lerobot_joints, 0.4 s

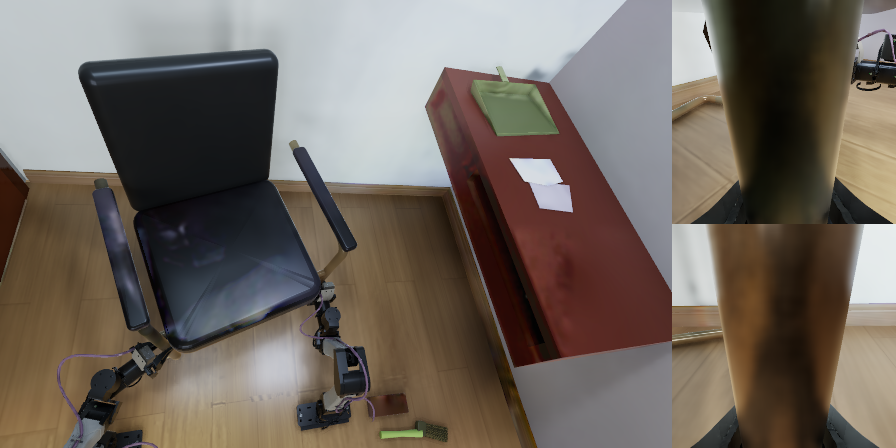R joints -1 99 31 67 -5 2, 452 -343 186, 100 7 -2, 7 -100 -3, 30. L joints -19 51 15 35 35 -1, 253 162 245, 59 -81 -1, -81 -59 2, 30. Camera 6 -2 1460, 46 -30 -84, -15 -95 26
{"right_j1.pos": -1.1, "right_j2.pos": 99.4, "right_j3.pos": 31.3, "right_j4.pos": 67.0, "right_j5.pos": -5.4, "right_j6.pos": 1.5, "right_grip.pos": 34, "left_j1.pos": -18.9, "left_j2.pos": 50.8, "left_j3.pos": 15.3, "left_j4.pos": 34.7, "left_j5.pos": 34.9, "left_j6.pos": -0.6, "left_grip.pos": 34}

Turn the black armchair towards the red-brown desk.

{"right_j1.pos": -2.4, "right_j2.pos": 105.7, "right_j3.pos": 40.6, "right_j4.pos": 64.7, "right_j5.pos": -22.2, "right_j6.pos": 0.1, "right_grip.pos": 28, "left_j1.pos": -45.2, "left_j2.pos": 39.4, "left_j3.pos": 13.0, "left_j4.pos": 25.7, "left_j5.pos": 9.5, "left_j6.pos": -0.5, "left_grip.pos": 27}
